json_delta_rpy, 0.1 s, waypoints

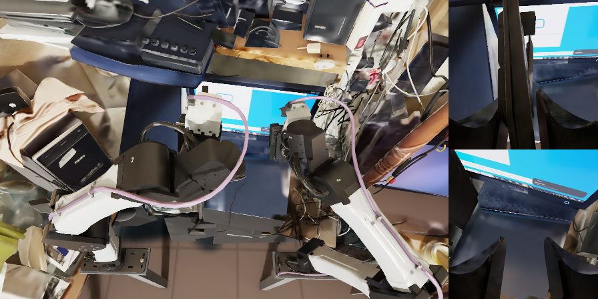R 277 -181 316, 88 16 -44, 18 -98 1, 40. L 203 19 450, 97 -8 -23, -10 -99 -8, 26. Camera -129 -21 911, 53 -1 -85, 2 -100 3

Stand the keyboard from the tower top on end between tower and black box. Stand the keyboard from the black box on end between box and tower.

{"right": {"position": {"x": -0.5, "y": -0.8, "z": 0.4}, "rotation": {"roll": -0.1, "pitch": 0.4, "yaw": -0.2}, "grip": 0.47}, "left": {"position": {"x": 5.1, "y": 10.4, "z": 5.9}, "rotation": {"roll": 0.3, "pitch": -1.7, "yaw": 2.3}, "grip": 0.00}}
